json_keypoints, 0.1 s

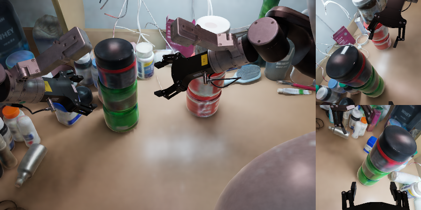R 480 36 222, 45 72 -53, 89 -30 34, 68. L 491 216 225, 40 -62 -67, -91 -17 -39, 69. Camera -45 217 726, 65 -21 -73, -33 -95 -1
{"right": {"points": [426.1, -50.7, 285.9, 440.2, 49.4, 207.6, 518.9, 22.5, 237.2]}, "left": {"points": [442.2, 291.3, 305.6, 450.4, 208.6, 208.2, 530.9, 224.1, 242.4]}}

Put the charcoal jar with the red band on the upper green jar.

{"right": {"points": [414.3, -54.3, 286.1, 429.0, 45.7, 207.5, 508.3, 17.9, 237.6]}, "left": {"points": [430.9, 295.1, 303.5, 438.0, 211.9, 206.4, 519.3, 227.4, 240.2]}}
